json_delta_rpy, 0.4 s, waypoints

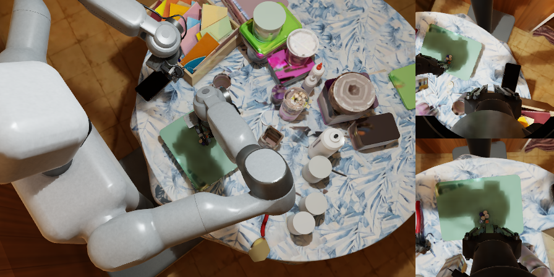R 386 -14 74, 0 1 -100, 12 99 1, 20. L 380 188 175, 0 0 -100, -35 94 0, 20. Camera 150 -333 1393, 16 22 -96, 81 -59 0

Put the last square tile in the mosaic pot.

{"right": {"position": {"x": -10.0, "y": -0.1, "z": -4.0}, "rotation": {"roll": -0.2, "pitch": 0.0, "yaw": -0.1}, "grip": 0.24}, "left": {"position": {"x": 0.4, "y": -0.5, "z": 0.3}, "rotation": {"roll": 0.1, "pitch": 0.0, "yaw": 0.4}}}
